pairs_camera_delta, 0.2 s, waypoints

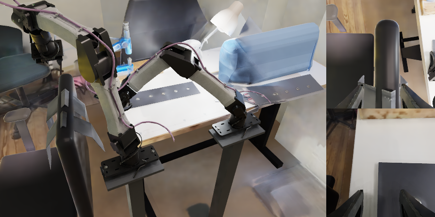R -219 -39 1248, -26 -7 96, 94 -24 24, 37. L -411 -170 1014, -11 42 90, 96 -19 20, 37. Camera 802, 0 -76 -65

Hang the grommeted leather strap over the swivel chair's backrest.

R: position x=+5 y=-12 z=-7 rotation rx=+0.0 ry=+0.0 rz=+0.1 grip=+35 | L: grip=+1
